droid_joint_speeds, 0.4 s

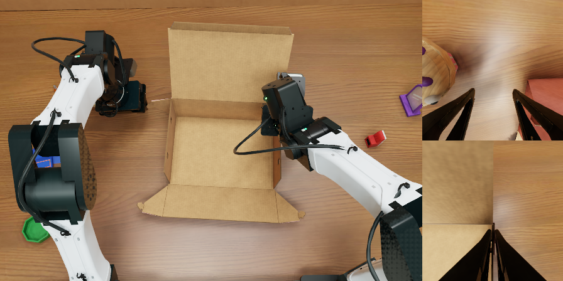R joints 25 95 56 -17 17 24, 387 -130 103, 61 -5 -79, -8 -100 0, 5. L joints 1 122 89 -49 12 1, 434 217 50, 15 -21 -97, -5 -98 20, 59. Camera 23 42 902, 35 -1 -94, -3 -100 0

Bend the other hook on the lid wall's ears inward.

[0.00, 0.00, 0.00, 0.00, 0.00, 0.00, 1.00, -0.07, -0.15, -0.22, 0.12, -0.06, -0.26, 0.32]
